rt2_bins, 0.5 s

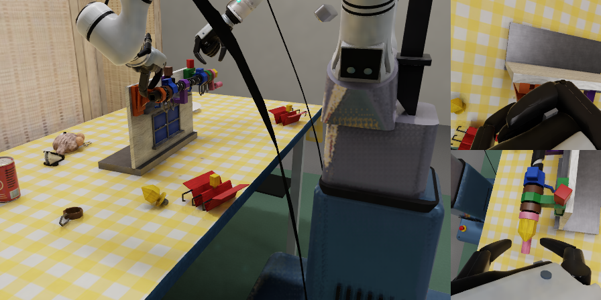R 442 -188 228, -30 50 -81, 95 17 -25, 37, tips -7 71 134, -6 129 141, -14 89 85, -32 88 81, -51 93 79. L 449 149 197, 15 -19 -97, 16 -96 21, 14, tips 13 77 132, 15 115 138, 20 86 84, 37 87 77, 55 94 72. Camera -49 878 391, 36 -86 -35, -92 -39 0

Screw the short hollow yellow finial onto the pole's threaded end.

0 128 128 128 128 128 128 150 128 128 128 128 128 128 128 128 128 128 128 128 128 128 128 131 128 129 128 147 128 255 128 128 128 128 128 128 128 128 128 128 128 128 128 128 128
